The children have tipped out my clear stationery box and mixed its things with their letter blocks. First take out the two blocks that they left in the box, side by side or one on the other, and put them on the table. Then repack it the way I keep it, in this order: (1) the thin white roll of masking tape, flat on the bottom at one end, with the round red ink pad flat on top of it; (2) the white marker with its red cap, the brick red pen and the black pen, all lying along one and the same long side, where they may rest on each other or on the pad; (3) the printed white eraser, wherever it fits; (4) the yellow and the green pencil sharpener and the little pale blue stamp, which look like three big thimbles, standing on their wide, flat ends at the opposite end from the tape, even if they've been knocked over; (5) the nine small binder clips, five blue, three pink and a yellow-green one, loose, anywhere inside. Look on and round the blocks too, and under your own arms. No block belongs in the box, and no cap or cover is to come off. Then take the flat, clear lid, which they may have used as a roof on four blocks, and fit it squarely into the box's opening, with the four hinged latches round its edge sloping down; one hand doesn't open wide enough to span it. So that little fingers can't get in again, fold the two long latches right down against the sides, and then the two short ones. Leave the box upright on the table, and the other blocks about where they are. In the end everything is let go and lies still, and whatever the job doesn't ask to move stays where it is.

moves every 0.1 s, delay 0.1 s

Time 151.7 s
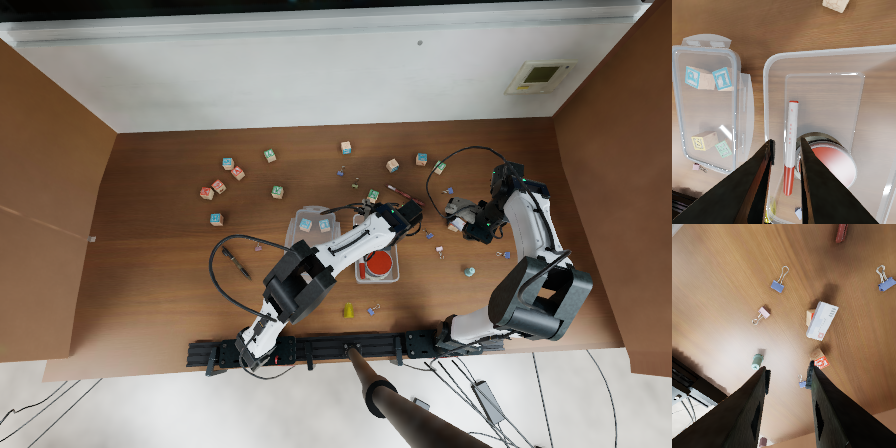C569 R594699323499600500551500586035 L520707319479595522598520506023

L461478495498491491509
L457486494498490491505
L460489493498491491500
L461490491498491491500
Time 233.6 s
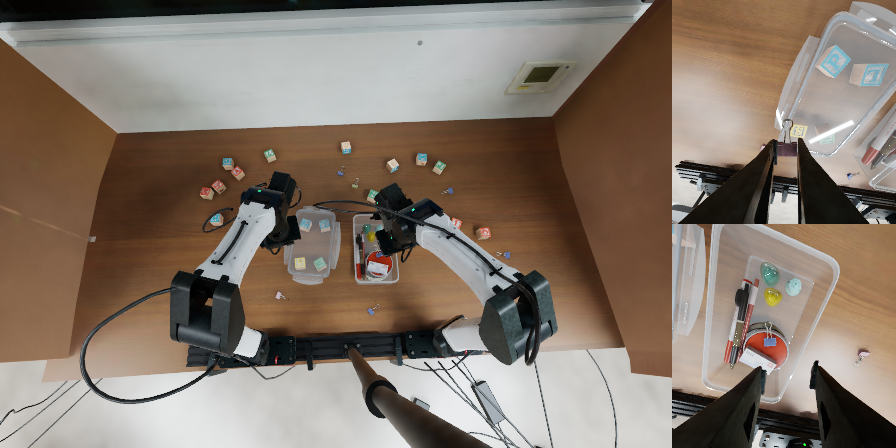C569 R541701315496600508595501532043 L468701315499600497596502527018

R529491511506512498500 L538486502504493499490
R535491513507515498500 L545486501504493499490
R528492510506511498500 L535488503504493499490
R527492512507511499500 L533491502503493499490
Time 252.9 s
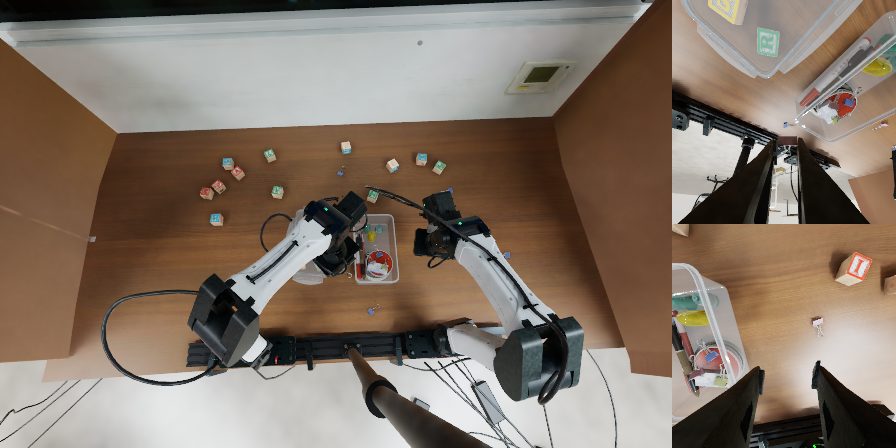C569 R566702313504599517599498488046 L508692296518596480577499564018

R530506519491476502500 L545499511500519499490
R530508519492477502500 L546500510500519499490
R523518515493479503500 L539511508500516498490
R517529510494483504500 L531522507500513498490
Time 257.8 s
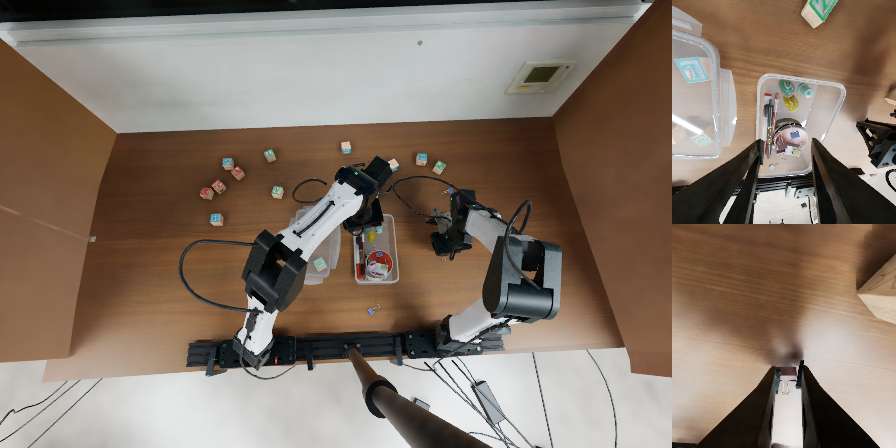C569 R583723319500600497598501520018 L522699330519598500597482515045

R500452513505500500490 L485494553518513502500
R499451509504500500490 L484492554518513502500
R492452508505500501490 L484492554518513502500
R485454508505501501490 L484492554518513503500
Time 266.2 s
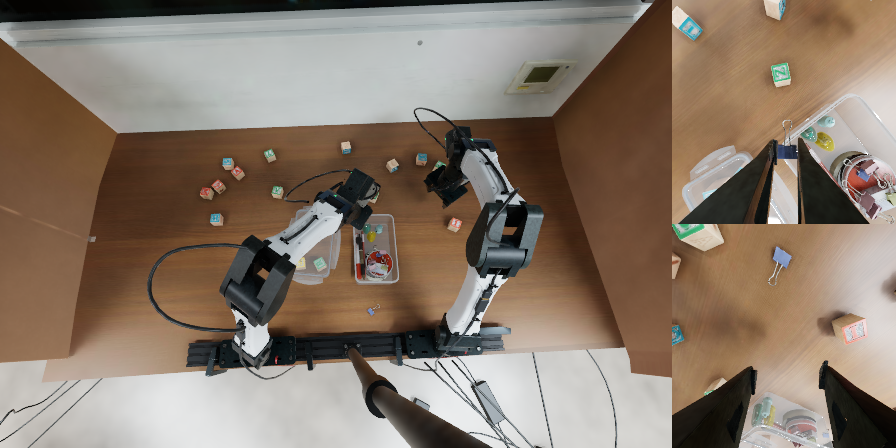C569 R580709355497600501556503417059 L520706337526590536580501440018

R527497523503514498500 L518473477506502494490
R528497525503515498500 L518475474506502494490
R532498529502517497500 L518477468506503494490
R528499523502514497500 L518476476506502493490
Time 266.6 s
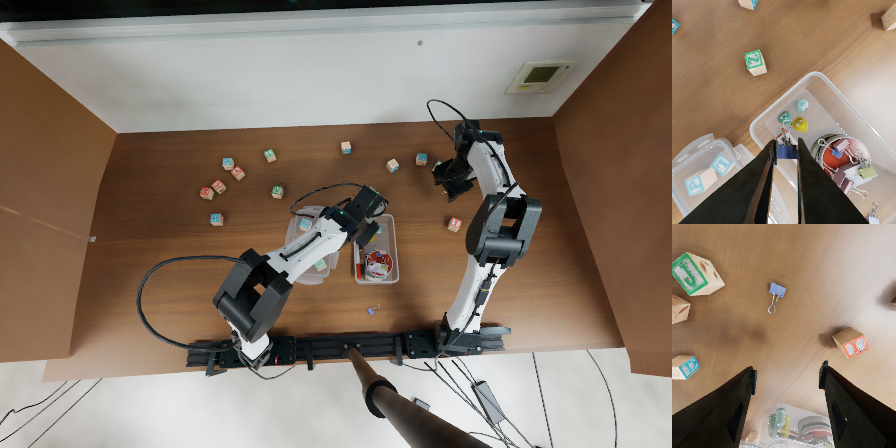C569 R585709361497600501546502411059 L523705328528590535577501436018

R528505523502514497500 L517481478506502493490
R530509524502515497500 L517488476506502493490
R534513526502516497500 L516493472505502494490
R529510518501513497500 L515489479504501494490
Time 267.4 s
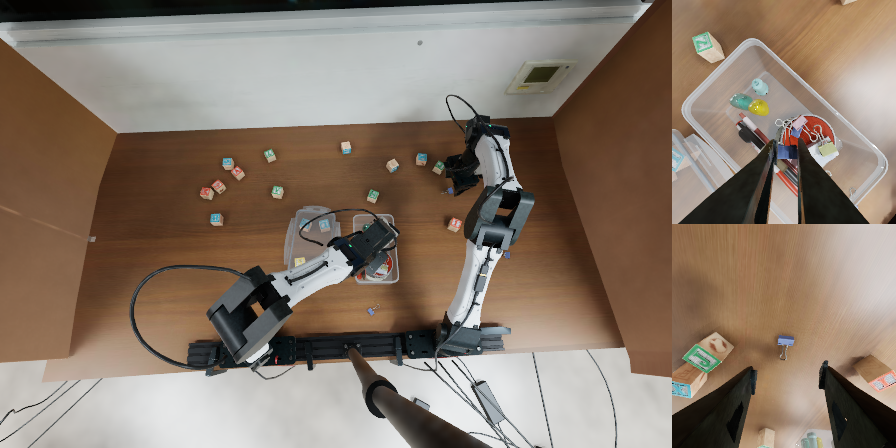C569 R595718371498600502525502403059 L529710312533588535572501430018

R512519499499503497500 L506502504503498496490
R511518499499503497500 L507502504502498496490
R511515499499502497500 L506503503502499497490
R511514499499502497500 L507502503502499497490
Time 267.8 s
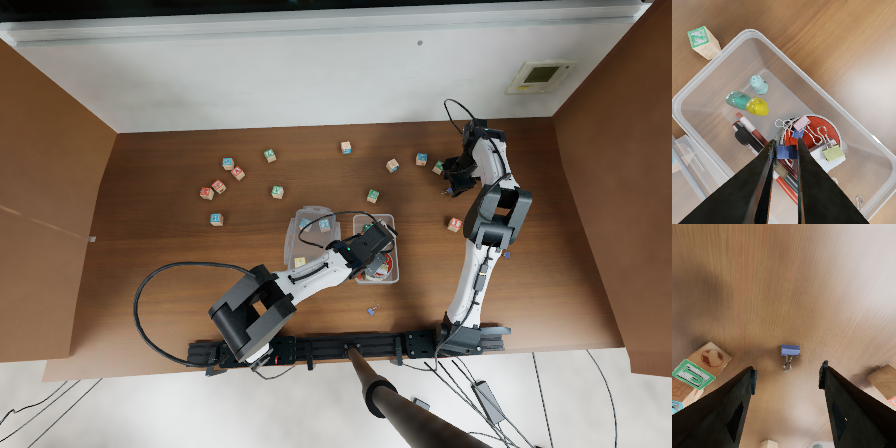C569 R595722371498600501524502403059 L529713312533587536572501431018

R511513499499502497500 L507501503502499497490
R511514499498502497500 L507501503502499497490
R511511499499502497500 L507498503502499497490
R512508500499502497500 L507496503502499497490
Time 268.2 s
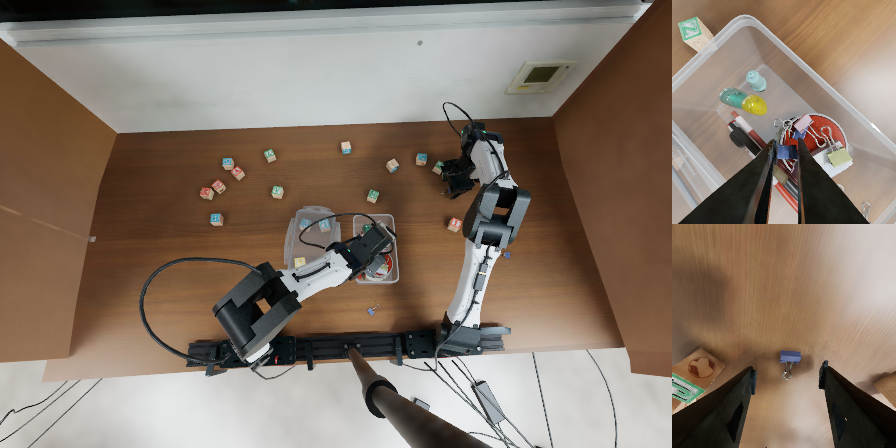C569 R595726371498600500524500403059 L529716312533587536572501431018

R512504501500502497500 L508493504502499496490
R512504501500502497500 L508493504502499496490
R512503501500502497500 L508493503502499496490
R512502501500502497500 L507493503502499497490
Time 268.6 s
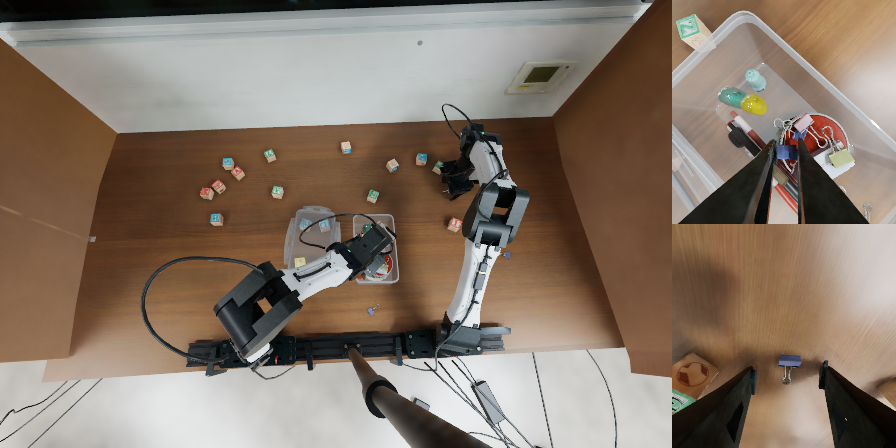C569 R595727371498600499523500403059 L529716312534587536572501431018

R512502501501502497500 L506494502502499498490
R512502501501502497500 L505495502
R510501501500501497500 L504495503
R506501499 L502496503
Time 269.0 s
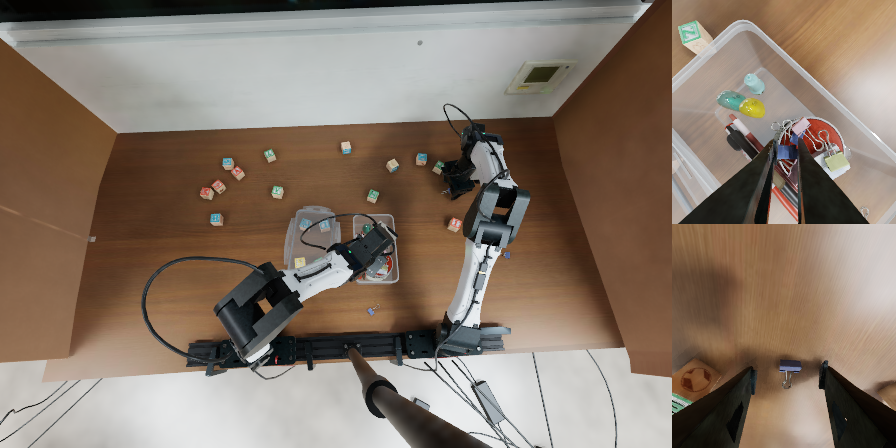C569 R597727371499600500522500402059 L530716312534586537573501431018

R503501500 L502496502
R501499502 L502496502
R501499501 L502496502
R501499502 L502496502
L502496502
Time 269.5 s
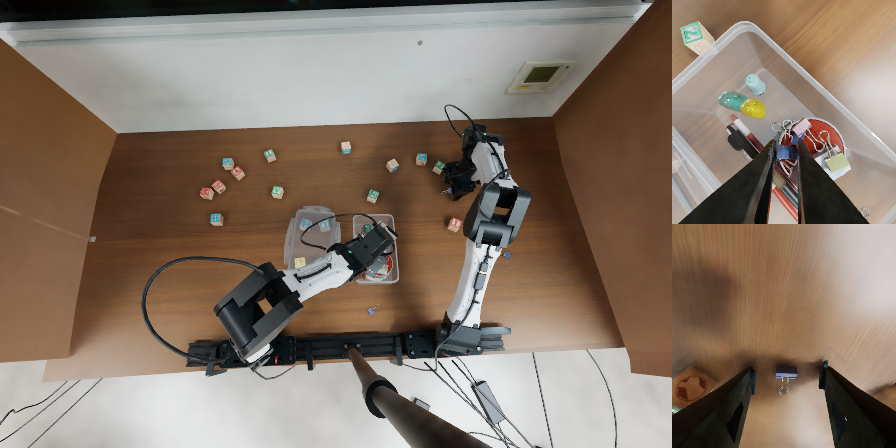C569 R598728371500600499522499402059 L530716312534586538573501432018

L502496501
L502496502
L502496502
L502497501
L502497501
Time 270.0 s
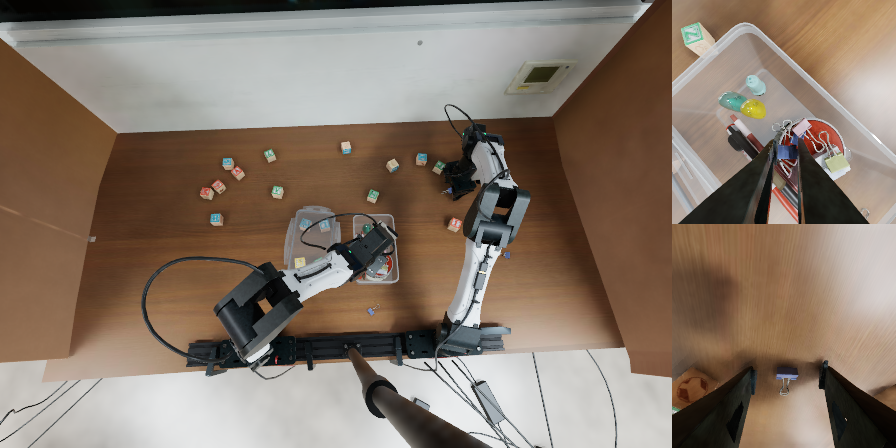C569 R598728371501600499522499402059 L530716313534586538573501432018

L501498501
L501498501
hold
hold
R499499500501500500460 L501499500500500499514
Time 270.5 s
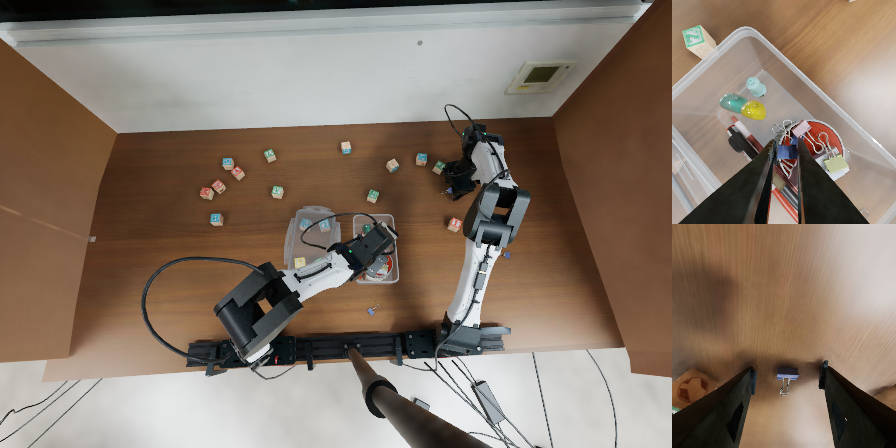C569 R598728371501600499522499402059 L531715313535586538573501432018

R499499500501500500460 L501499500500500499510
R500485501502500500471 L500499500500500499507
R500470502503500500489
R500462504504500500492
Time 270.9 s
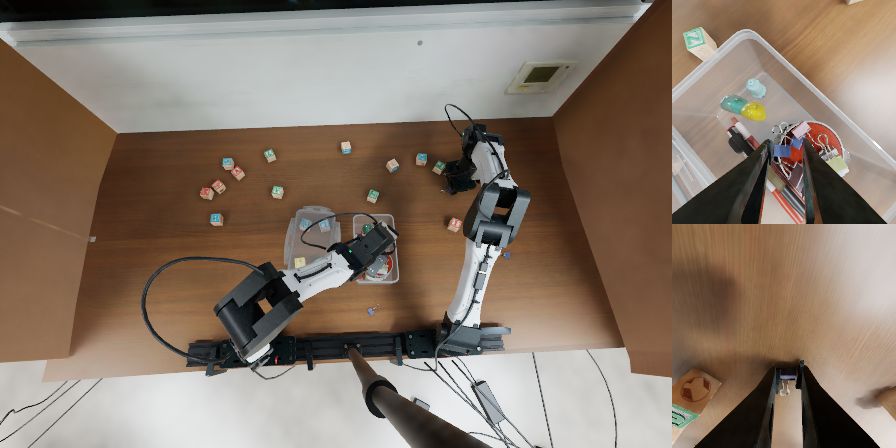C569 R598727371501600499522499402018 L531715313535585538573501432028

R501449509508500499493
R501441509510500499493
R501433508510500498490
R501440509510500498490
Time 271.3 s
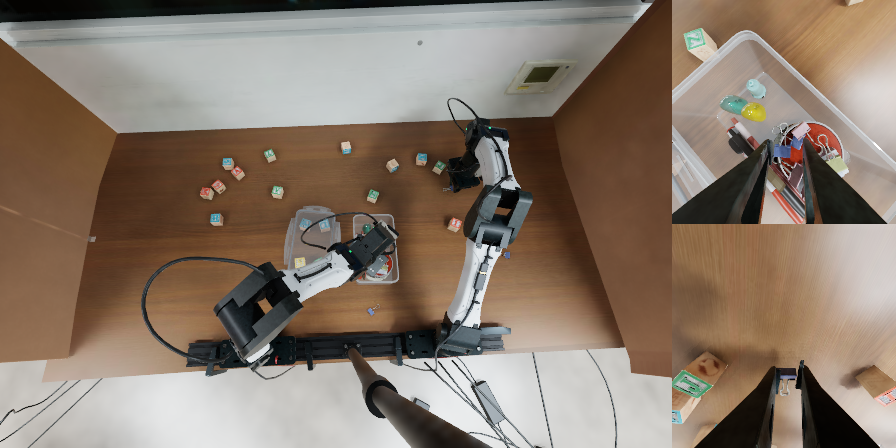C569 R598718369500600498522498402018 L531715313535585538573501432028

R493445502510497498490 L500498498
R485451489507493499490 L500496498
R480453481504491499490 L499494499
R472463477503487499490 L499491499500500499500
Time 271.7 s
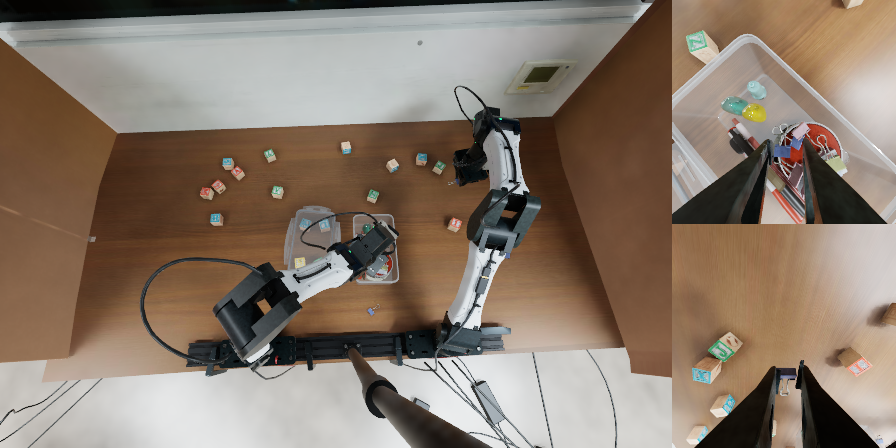C569 R597707368501600503524502403018 L531714313536585539573501432028

R466476471502484499490 L499488499501500498500
R464485468502482499490 L500487499
R474487476502487499490 L499492499
R476486476502487499490 L498485499500500500500
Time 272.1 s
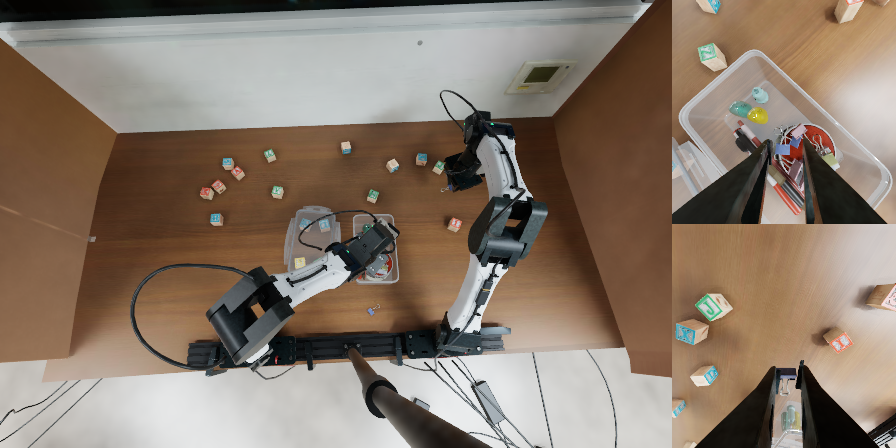C569 R588702360501600503537502407018 L531710313538583540573500432028

R474488474502486499490 L499475499
R469488468502483499490 L503461501
R474487477503486499490 L506465504502501497500
R476487477503486499490 L493478494499502501511
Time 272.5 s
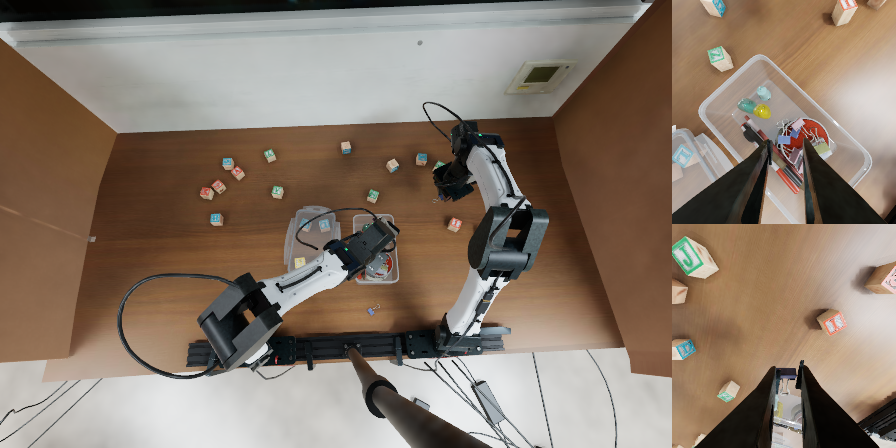C569 R578702351501600502551501414018 L530701313538583540573500432028

R475490474502486499490 L478493482495503506511
R471491468501484499490 L470498475493505509506
R475490475502487499490 L476499478494505507500
R476490475503487499490 L472506476493505508500
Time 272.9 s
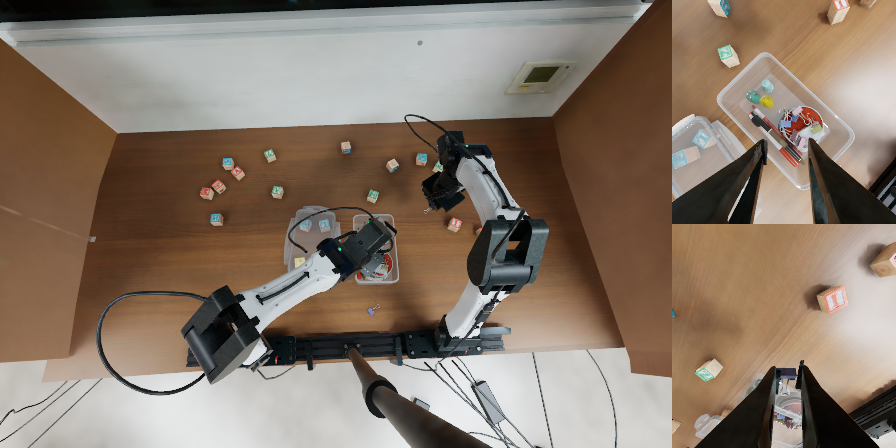C569 R570701342501600500562500422018 L524696307533587536571501430038

R474492472503486499490 L467511473492506510500
R470493467502484499490 L461512469491506511500
R476492474502487500490 L470509477493505508500
R477493474502487500490 L470509476492505508500
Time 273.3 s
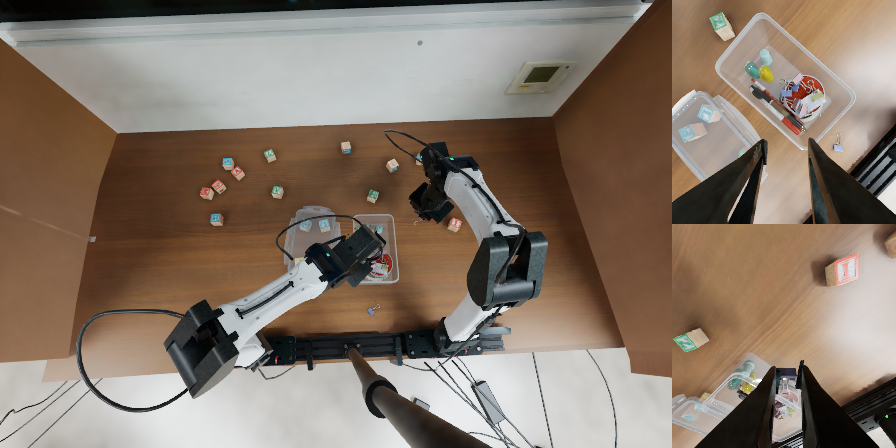C569 R563701335502600500572499430017 L515697300527592529569502427038

R475494471502486500490 L467511473491506510500
R470495466501484500490 L462511468490507511500
R477494475502488500490 L472509477492506508500
R478495475502488501490 L472510477492506508500
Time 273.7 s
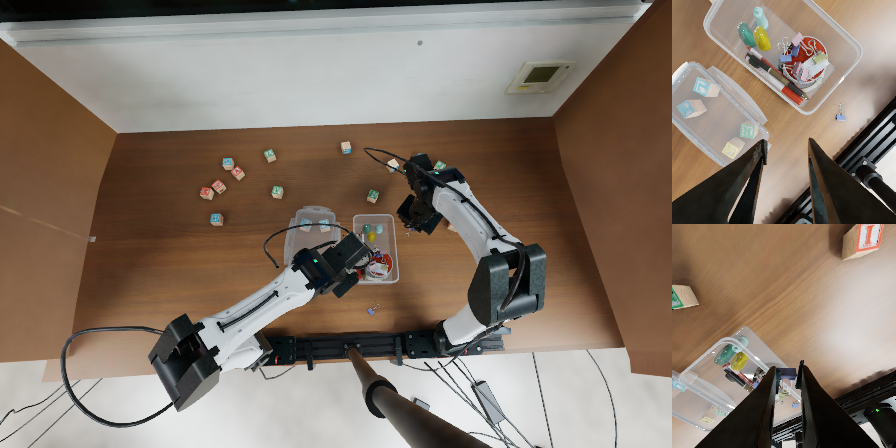C569 R555700326502600500581498441017 L506697292520596521565503424038

R477496470501488501490 L468512474491506509500
R471496465501485501490 L462513468489506511500
R478495473502489501490 L472510476491505508500
R479501473501489501490 L484510486494504505500
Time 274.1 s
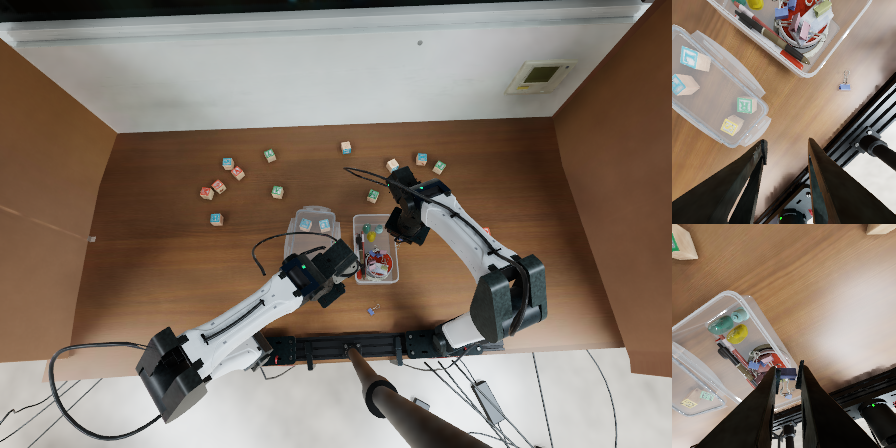C569 R545700317502600500589498455018 L495697284513598512561502421038

R478507471500489501490 L491510492495503503500
R474510468500488501490 L492510492496502503500
R481506475501491502490 L493509493496502503500
R490510485501496502490 L493509493496501503500
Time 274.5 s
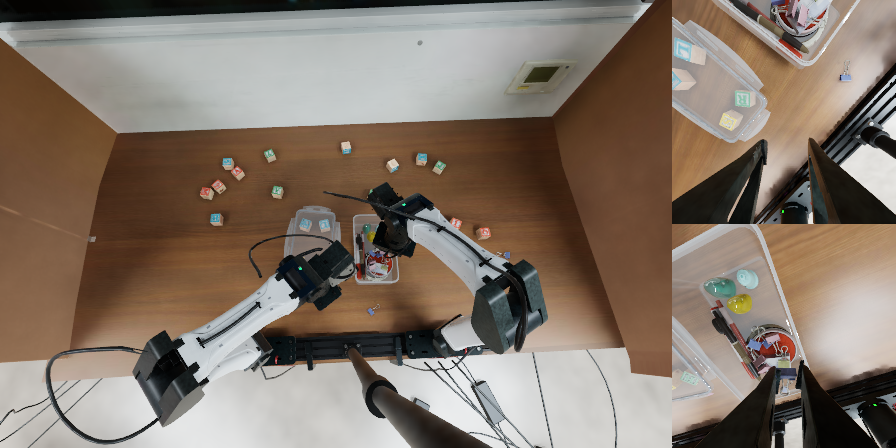C569 R538703309503600498595497468018 L495697283513598512560502420038

R496514491 L494509493496501503500
R498518491 L495507495496501502500
R499518490 L497505497497501502500
R499516491 L498504498
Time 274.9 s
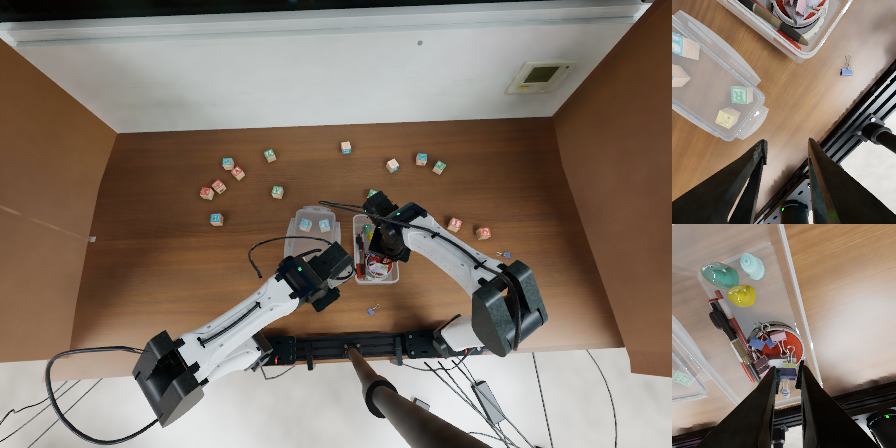C569 R537707309501600501595499468018 L494699282512599509560501420038

R499514491 L499503498
R499514491 L499502499
R499513491
R499513491498499500490
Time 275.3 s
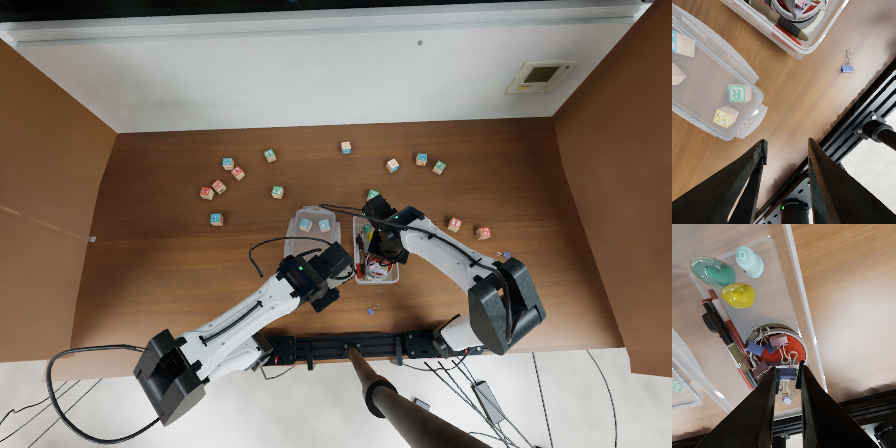C569 R537711309501600501595500468018 L493699281510599508559500419038

R499513490
R500511491
R500507491
R500505492
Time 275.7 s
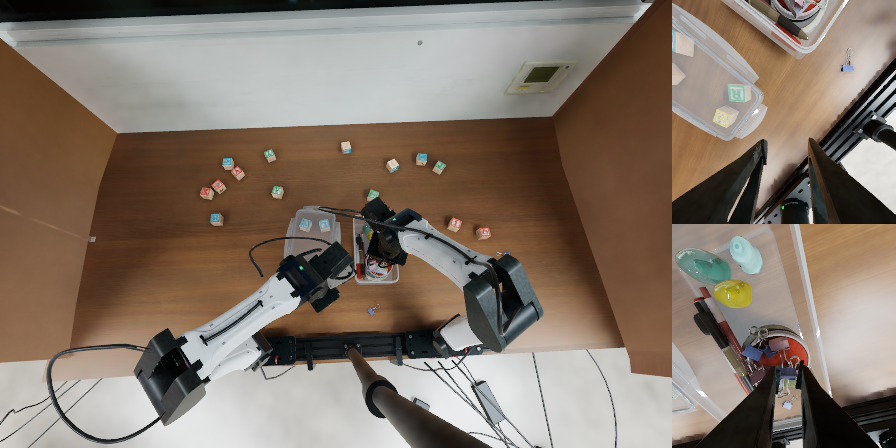C569 R537713309501600501595499468018 L493700281510599508559500419038

R500504492
R500504492
R500504492
R499503494
R498501496
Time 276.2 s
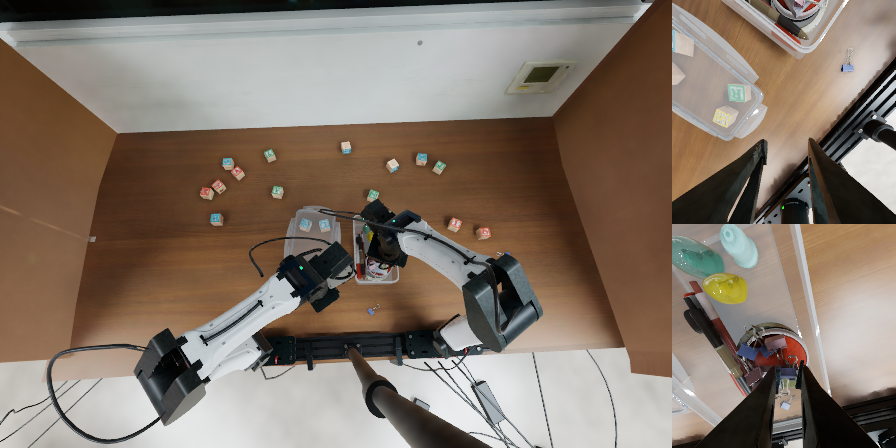C569 R537714307502600500595498469018 L493700281510599508559500419038

R498500498
hold
hold
hold
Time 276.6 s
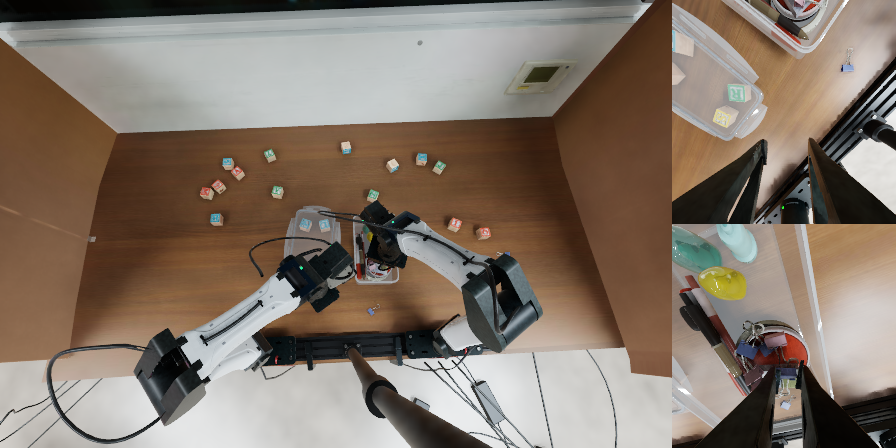C569 R537715307501600499595498469018 L493700281510599508559500419038

hold
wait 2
R500498500501500501514
R500498500501500501510
R500498500501500500507
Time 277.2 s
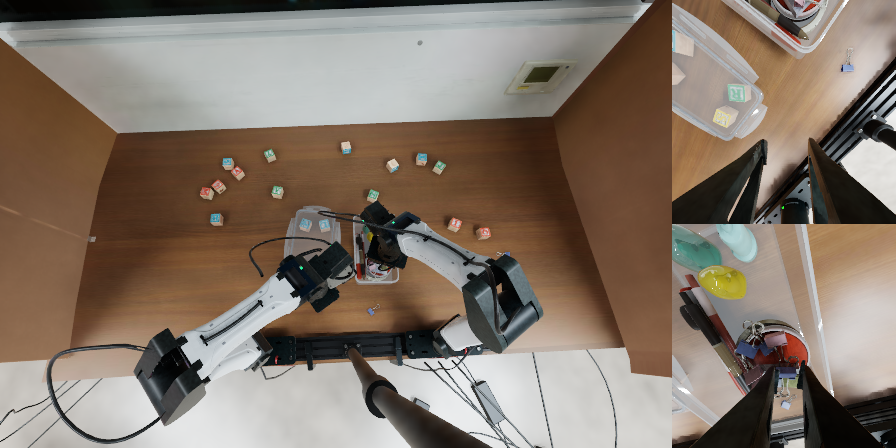C569 R537714306501600499595499469028 L493700281510599508559500419038

hold
hold
hold
R500496502501500501500
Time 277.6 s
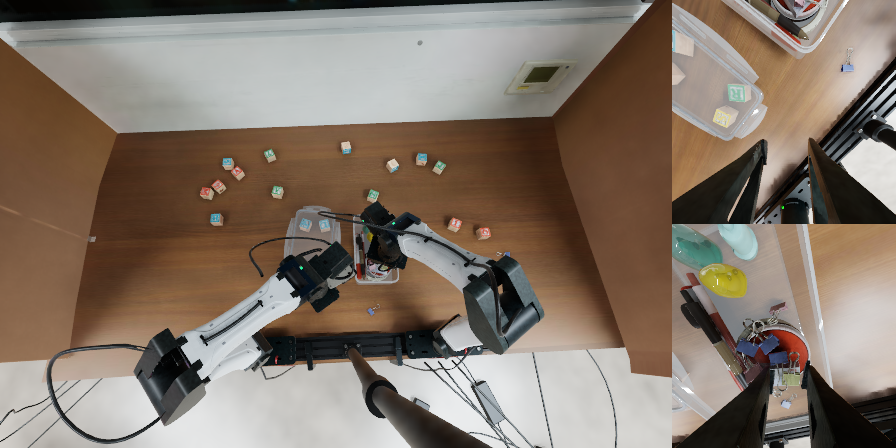C569 R537714306501600500595499469028 L493700281510599508559500419038

R499492502502500502500
R500487502504500503500
R500483501504500503500
R500473502503500502500
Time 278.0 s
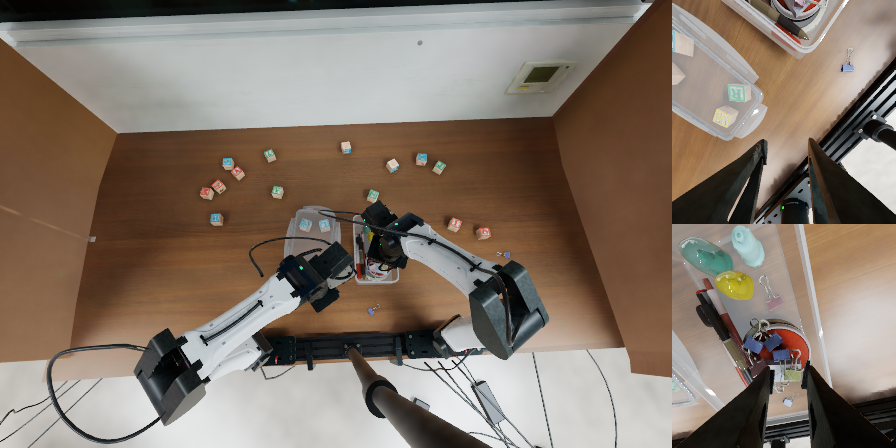C569 R536711307498600503595503469028 L493700281510599508559500419038

R499465503502500501500
R494463510504500503500
R502461514505504504500
R515463510503508503500
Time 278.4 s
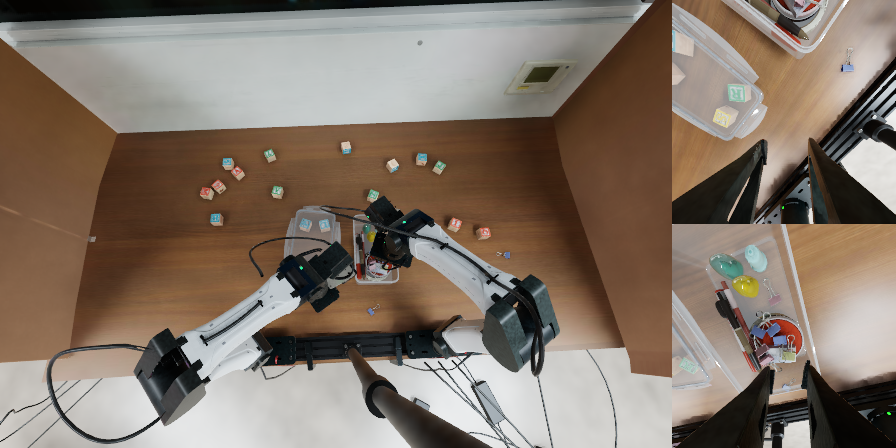C569 R537702306497600504595504469028 L493700281510599508559500419038

R522465510502510503500
R529477510502513503529
R534489508500514503529
R537498503498514502515
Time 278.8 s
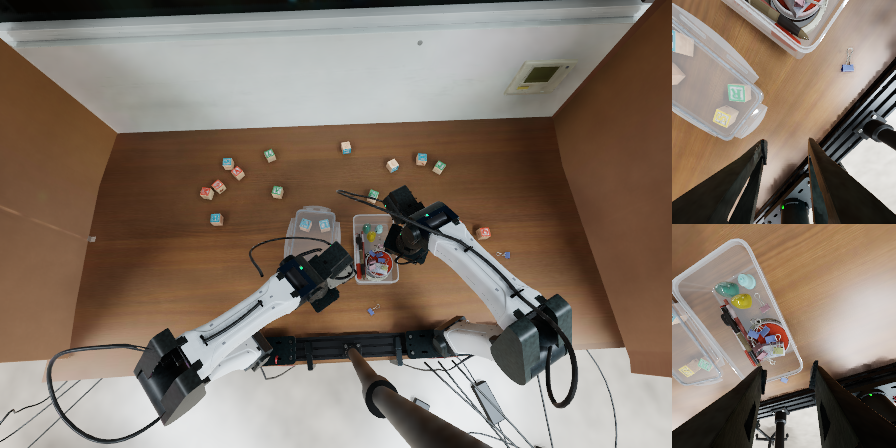C569 R545694308496600506590506457049 L493700281510599508559500419038

R540502500496514502500
R542503498496515502500
R538502499497513502500
R537500501498512503500
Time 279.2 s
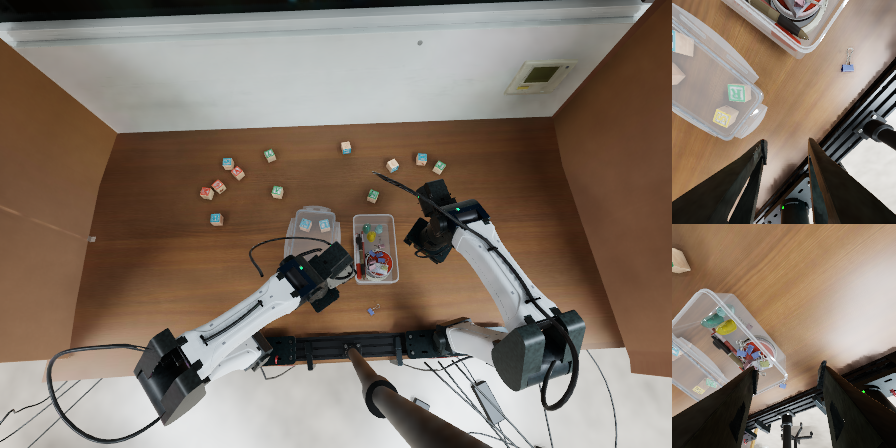C569 R559693309495600506580507440056 L493700281510599508559500419038

R538498504498513503500
R537497504499512503500
R537497505499512503500
R539497505499513503500
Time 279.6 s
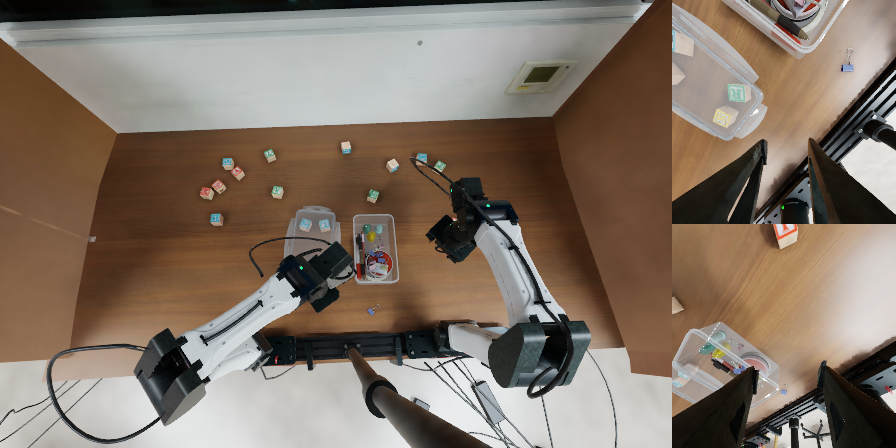C569 R573693310494600506566508425056 L493700281510599508559500419038

R537497506499512503500
R538497508499512503500
R540497508498513503500
R538498508498512503500
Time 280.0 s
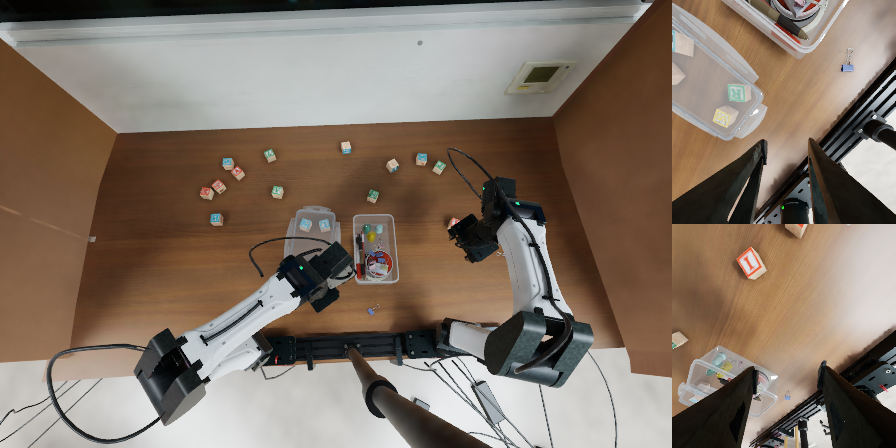C569 R586693310493600506551508414056 L493700281510599508559500419038

R539498508498512503500
R541498508498513503500
R539498508499513502500
R540499507499514502500
